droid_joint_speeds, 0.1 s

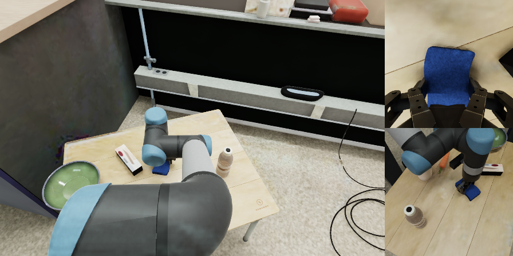R joints -180 -52 90 -127 -90 -176, 672 136 19, 0 1 -100, 7 100 1, 59. Camera 163 40 825, 66 -4 -75, -3 -100 3

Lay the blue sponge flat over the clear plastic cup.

[0.00, -0.12, -0.07, 0.19, 0.00, 0.00, 0.78]
